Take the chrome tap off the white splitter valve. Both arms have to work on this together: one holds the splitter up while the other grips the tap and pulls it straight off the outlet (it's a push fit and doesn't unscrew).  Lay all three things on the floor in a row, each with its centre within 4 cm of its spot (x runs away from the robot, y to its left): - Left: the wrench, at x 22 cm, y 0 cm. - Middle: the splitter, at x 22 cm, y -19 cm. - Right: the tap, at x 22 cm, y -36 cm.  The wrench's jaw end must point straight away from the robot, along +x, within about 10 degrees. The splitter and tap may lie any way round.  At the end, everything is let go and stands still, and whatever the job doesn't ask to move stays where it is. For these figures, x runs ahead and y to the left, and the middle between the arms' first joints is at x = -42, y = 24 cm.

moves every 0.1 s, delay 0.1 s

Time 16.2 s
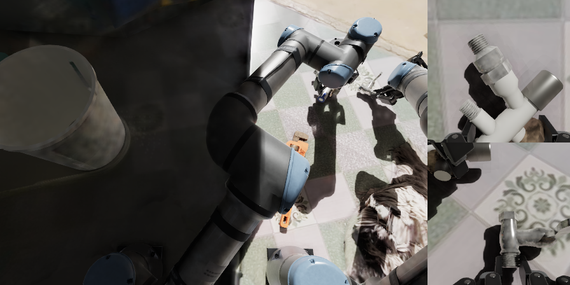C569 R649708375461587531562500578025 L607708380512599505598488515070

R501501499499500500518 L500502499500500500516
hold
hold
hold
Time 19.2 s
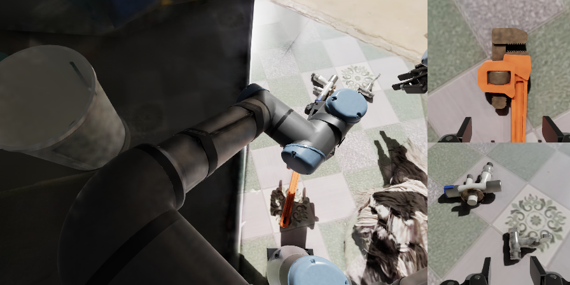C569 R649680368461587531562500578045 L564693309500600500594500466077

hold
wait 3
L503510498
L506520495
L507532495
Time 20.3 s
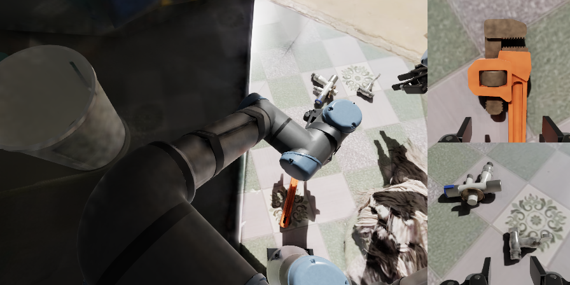C569 R649680368461587531562500578045 L566702308500600500594500466077

L500527499
L500520499500499500475
L500514500500499500475
L500508500500499500475
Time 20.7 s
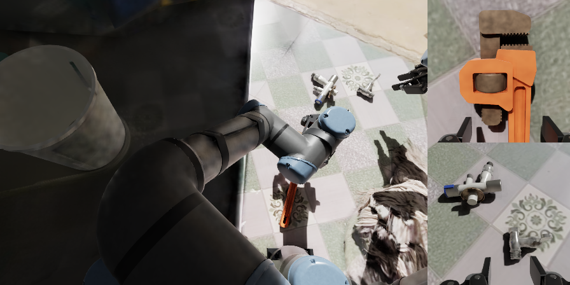C569 R649680368461587531562500578045 L566708308500600500594500466077

L500505500
L500503500500500500488
L500502499
L500502499
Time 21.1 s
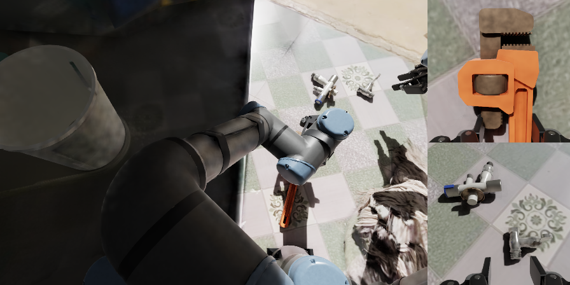C569 R649680368461587531562500578045 L566709308500600500594500467052

hold
hold
hold
hold
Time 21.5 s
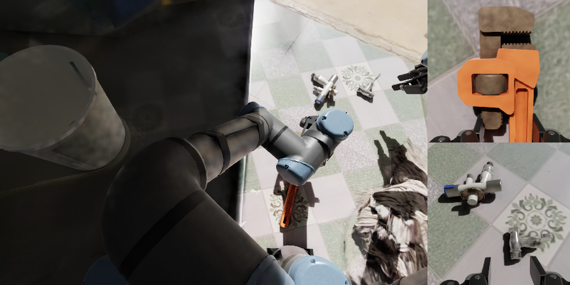C569 R649680368461587531562501578045 L566710307500600500594500466052

hold
L500499500500500500460
L500498500500500500460
L500490500500500500460
L500483500
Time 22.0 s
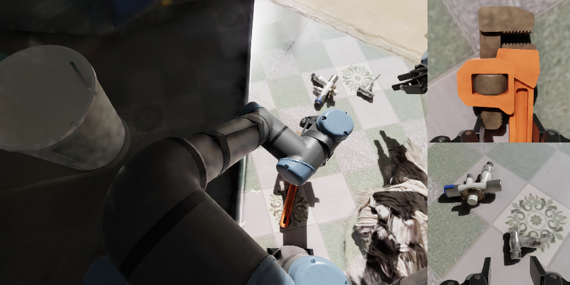C569 R649680368461587531562501578045 L566710307500600500594500466051

L500472500500500500460
L501461502501500500460
L502461502501500500460
L501464502
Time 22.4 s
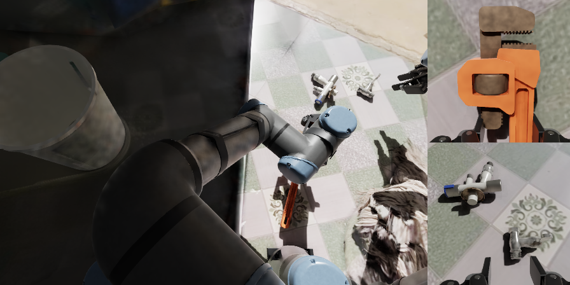C569 R649680368461587531562501578045 L566705307499600499594500466051

L501473503
L501481503
L501488503
L501492502
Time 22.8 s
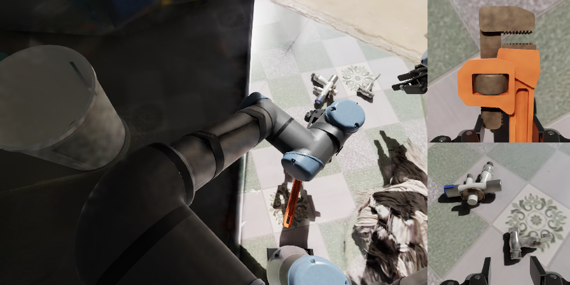C569 R649680368461587531562501578045 L566699307499600499594501466051

L501494502
L501495502
L501497502
hold
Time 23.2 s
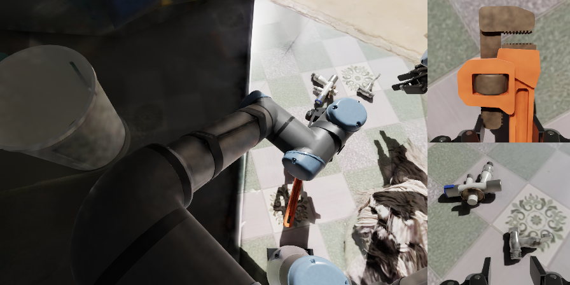C569 R649680368461587531562501578045 L566697307499600500594501466051

hold
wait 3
L499495507
L499489515
L498480532499499500490
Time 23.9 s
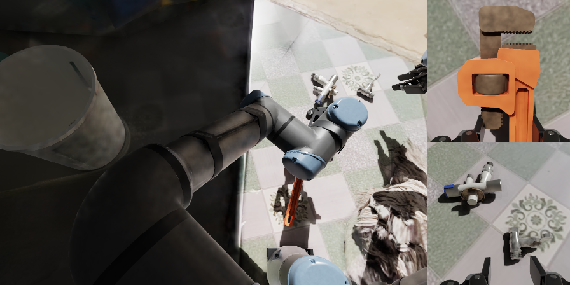C569 R649680368461587531562501578045 L566697308500600500594500466051

L497474547499498500490
L496477567499495500490
L494483582500493500490
L494490594500490500490
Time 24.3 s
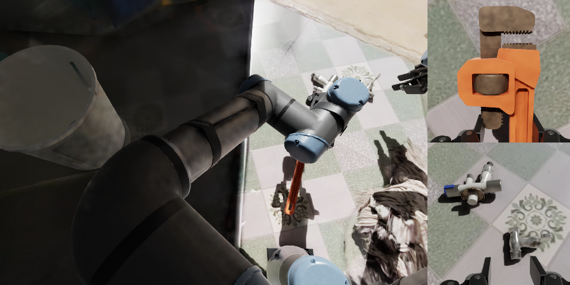C569 R649680368461587531562501578045 L566691318500600500595500468051

L493496601500489500490
L492500604500488500490
L492503606499488500490
L492504607499487500490
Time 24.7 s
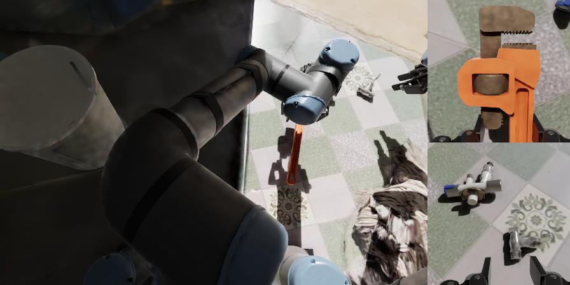C569 R649680368461587531562501578045 L564689342500600500597500476051

L492505607499487500490
L492505607499487500490
L492506607500487500490
L492512603500487500490
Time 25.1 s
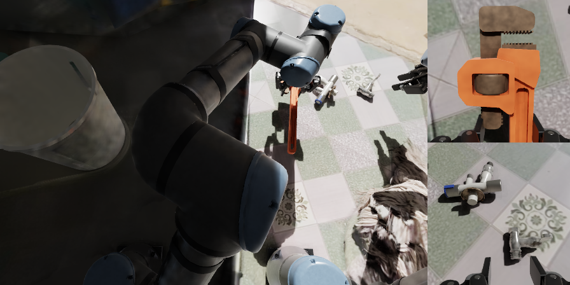C569 R649680368461587531562501578045 L563690367500600500599500487051

L493518600500488500490
L494534575500491500490
L495548552500493500490
L496550530499496500490
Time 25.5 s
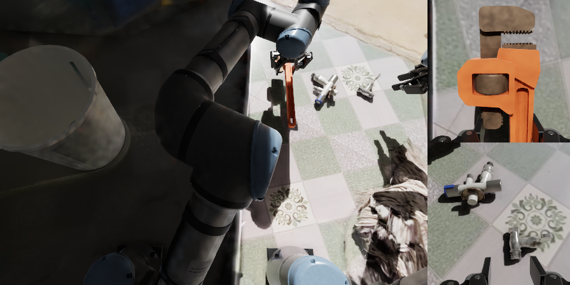C569 R649680368461587531562501578045 L561694391500600500600500496051

L498548515
L499539507
L499532503
L499523501
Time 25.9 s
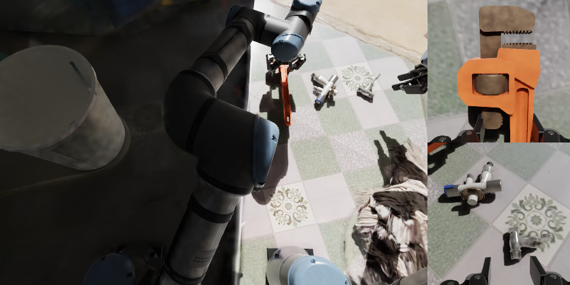C569 R649680368461587531562501578045 L561705396500600500600500499051

L499518500
L499511500500500500523
L499507499500500500523
L499504499500500500523
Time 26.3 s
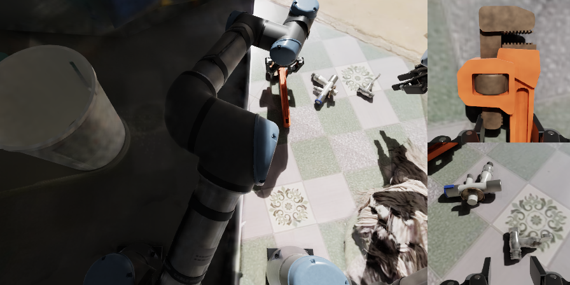C569 R649680368461587531562500578045 L561709396500600500600500499051

L499503499500500500523
L499502499500500500521
L499502499
hold
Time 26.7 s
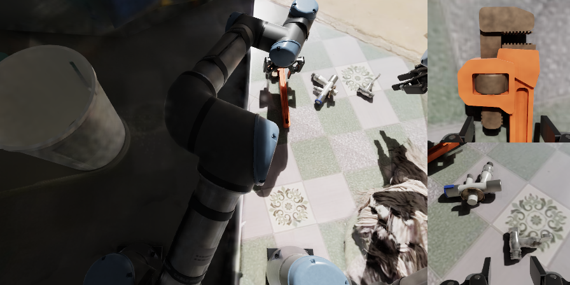C569 R649680368461587531562500578045 L561710396500600500600500499074

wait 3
L500491500
L500483500
L499468499
L499454499
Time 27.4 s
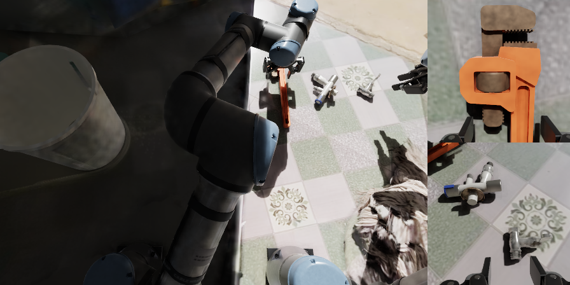C569 R649680368461587531562500578045 L560708396500600500600500499074

L495441492
L491432485
L488433479
L486438476
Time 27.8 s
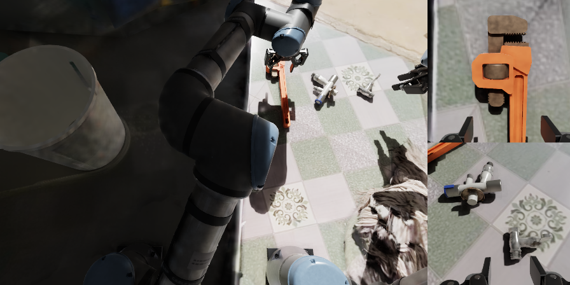C569 R649680368461587531562500578045 L559696395500600500600500499074

L487450477
L489461481
L492474486
L495484491
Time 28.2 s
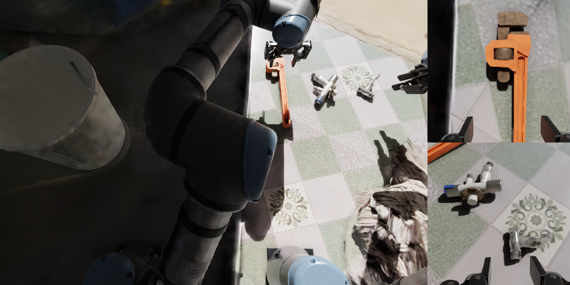C569 R649680368461587531562500578045 L556683389500600500600500499074

L497492495
L499496498
hold
hold
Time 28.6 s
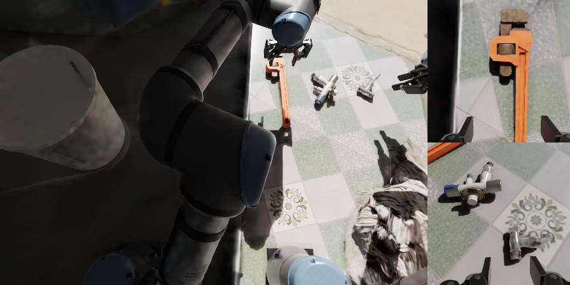C569 R649680368461587531562500578045 L555680388500600500600500499074

hold
hold
hold
hold
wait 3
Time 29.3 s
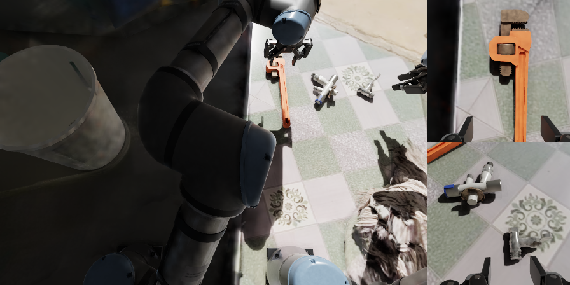C569 R649680368461587531562500578045 L555679388500600500600500499074

hold
hold
hold
hold
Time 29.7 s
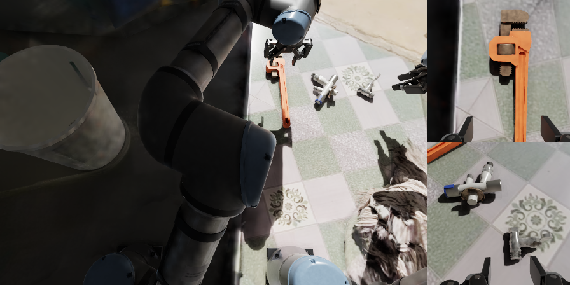C569 R649680368461587531562500578045 L555679388500600500600500499074

hold
hold
hold
hold
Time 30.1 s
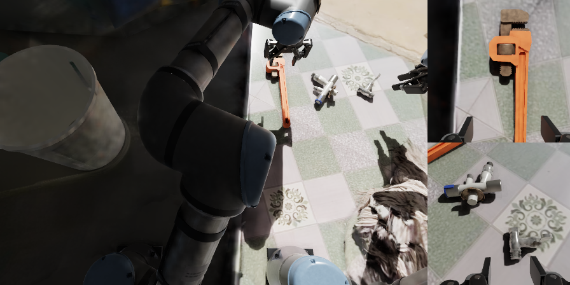C569 R649680368461587531562500578045 L555680388500600500600500499074

done
